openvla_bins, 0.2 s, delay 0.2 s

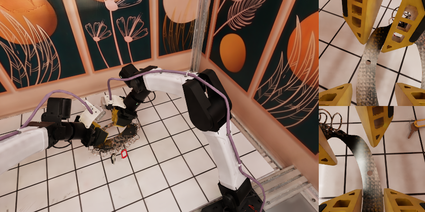R -167 60 779, -63 69 35, -37 -67 65, 21. L -213 91 749, 51 9 85, 74 47 -49, 42. Camera 719, 0 -70 -71

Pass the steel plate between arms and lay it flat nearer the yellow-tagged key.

128 128 128 128 128 128 0 128 128 128 128 127 128 114
